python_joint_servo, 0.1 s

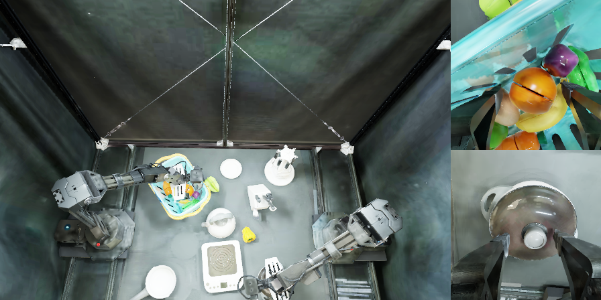R joints 30 2 27 0 59 20, -175 -185 88, 0 2 -100, 98 20 0, 50. L joints 36 3 38 -15 31 40, 191 158 49, 5 -35 -94, -99 -13 -1, 68. Camera -225 18 1247, 45 -2 -89, 1 -100 2
right.servo_j([0.531, 0.038, 0.466, -0.005, 1.027, 0.352])
right.gripper.move(0.050)
left.servo_j([0.625, 0.053, 0.661, -0.268, 0.545, 0.693])
left.gripper.move(0.068)

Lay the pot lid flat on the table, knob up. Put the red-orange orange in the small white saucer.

right.servo_j([0.525, 0.037, 0.486, -0.001, 1.016, 0.353])
right.gripper.move(0.043)
left.servo_j([0.619, 0.083, 0.676, -0.280, 0.524, 0.713])
